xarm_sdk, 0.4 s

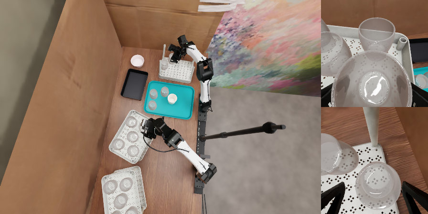R 290 -660 118, 47 -13 -87, -30 -95 -2, 82. L 427 -9 313, 79 -17 -59, -21 -98 0, 71. Camera 314 125 1310, 3 -27 -96, -99 -11 0
right.set_servo_cartesian([290.4, -659.7, 117.6, -178.8, -29.2, -18.2])
right.set_gripper_position(771)
left.set_servo_cartesian([427.3, -8.8, 313.0, -179.6, -53.9, -12.3])
left.set_gripper_position(665)

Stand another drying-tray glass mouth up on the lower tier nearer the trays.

right.set_servo_cartesian([296.0, -665.4, 107.8, -179.1, -29.2, -19.0])
right.set_gripper_position(761)
left.set_servo_cartesian([423.7, -12.7, 291.7, -180.4, -52.8, -13.3])
left.set_gripper_position(492)
